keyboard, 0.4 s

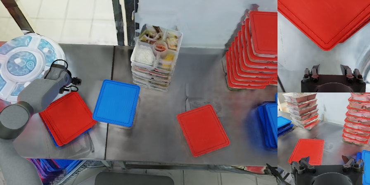R 536 963 144, -36 57 74, 90 0 44, 89. L -358 1215 602, 4 94 33, -99 0 14, 59. Camera 1261, 0 91 41, 100 0 0

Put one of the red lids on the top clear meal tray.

L> a2 f14 s17 x1
